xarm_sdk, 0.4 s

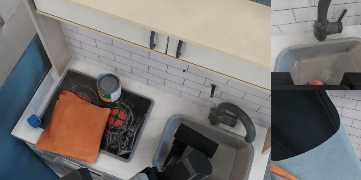R 373 -241 -15, 78 -13 -61, -17 -98 -1, 30. Camera 116 -203 845, 40 17 -90, 38 -92 0
arm.set_servo_cartesian([373.5, -240.7, -15.3, -179.3, -52.8, -10.6])
arm.set_gripper_position(341)

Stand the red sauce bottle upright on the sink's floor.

arm.set_servo_cartesian([373.5, -240.8, -15.3, -179.4, -52.7, -10.4])
arm.set_gripper_position(649)
